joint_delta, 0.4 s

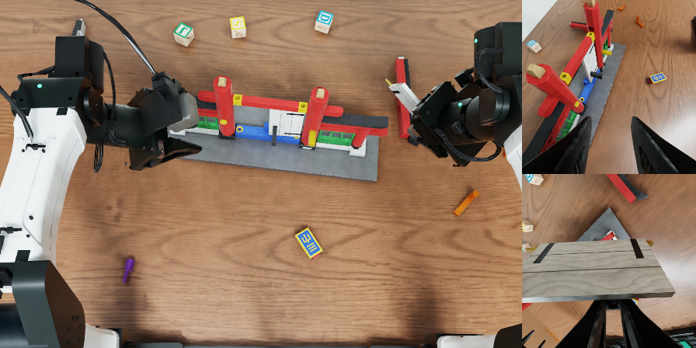R joints 0 89 85 -68 -16 45, 339 -206 217, 29 25 -92, -62 -68 -38, 16. L joints 1 94 77 -62 51 76, 330 135 207, 16 -76 -63, -98 -20 0, 41. Camera 31 37 885, 33 -1 -94, 1 -100 1

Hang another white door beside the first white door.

R524415343566356445485 L401579586444478573501
